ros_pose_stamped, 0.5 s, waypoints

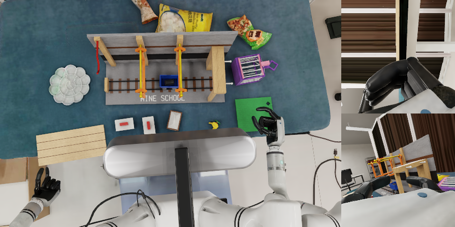R 310 -314 162, 66 70 26, 75 -61 -26, 29, tips 1 100 119, -13 126 147, -18 70 92, -34 75 80, -51 77 69. L 186 519 2, 100 7 0, 0 0 -100, 35, tips -1 95 121, 17 127 146, 20 69 88, 37 74 78, 53 78 69. Camera 193 3 1127, 15 -1 -99, -10 -100 0
right_pose: {position: {x: 0.3096, y: -0.3141, z: 0.1624}, orientation: {x: -0.586, y: -0.164, z: -0.680, w: 0.409}}
right_gripper: {position: 0.0287}
right_thumb: {thumb_x: 0.0012, thumb_y: 0.0996, thumb_z: 0.1191}
right_index: {index_x: -0.0127, index_y: 0.1258, index_z: 0.1470}
right_middle: {middle_x: -0.0179, middle_y: 0.0696, middle_z: 0.0923}
right_ring: {ring_x: -0.0343, ring_y: 0.0745, ring_z: 0.0804}
right_little: {little_x: -0.0505, little_y: 0.0769, little_z: 0.0691}
left_pose: {position: {x: 0.1856, y: 0.5189, z: 0.0023}, orientation: {x: -0.516, y: 0.483, z: -0.482, w: 0.518}}
left_gripper: {position: 0.0352}
left_thumb: {thumb_x: -0.0008, thumb_y: 0.0951, thumb_z: 0.1215}
left_index: {index_x: 0.0166, index_y: 0.1270, index_z: 0.1464}
left_middle: {middle_x: 0.0205, middle_y: 0.0688, middle_z: 0.0876}
left_ring: {ring_x: 0.0371, ring_y: 0.0738, ring_z: 0.0778}
left_little: {little_x: 0.0532, little_y: 0.0776, little_z: 0.0693}

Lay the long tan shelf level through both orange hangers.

right_pose: {position: {x: 0.3097, y: -0.3139, z: 0.1626}, orientation: {x: -0.586, y: -0.164, z: -0.681, w: 0.409}}
right_gripper: {position: 0.0337}
right_thumb: {thumb_x: 0.0013, thumb_y: 0.0999, thumb_z: 0.1187}
right_index: {index_x: -0.0127, index_y: 0.1250, index_z: 0.1468}
left_pose: {position: {x: 0.2226, y: 0.5204, z: 0.0031}, orientation: {x: -0.516, y: 0.482, z: -0.483, w: 0.518}}
left_gripper: {position: 0.0328}
left_thumb: {thumb_x: -0.0007, thumb_y: 0.0945, thumb_z: 0.1223}
left_index: {index_x: 0.0166, index_y: 0.1271, index_z: 0.1464}
